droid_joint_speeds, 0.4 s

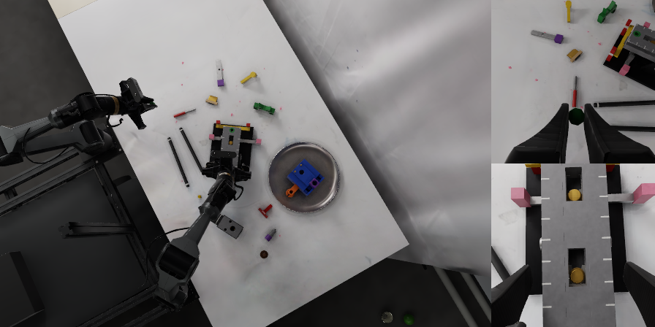R joints 33 114 -72 25 30 -42, 362 -6 77, 27 41 -87, 83 -56 -1, 93. L joints -1 47 -34 -5 41 5, 232 275 207, 66 -5 -75, -8 -100 0, 15. Camera 310 -223 1442, 8 14 -99, 88 -48 0

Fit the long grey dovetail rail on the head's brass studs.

[-0.06, -0.27, 0.06, -0.09, 0.20, 0.07, 0.05, -0.18, 0.39, -0.37, 0.06, -0.01, -0.10, 0.99]
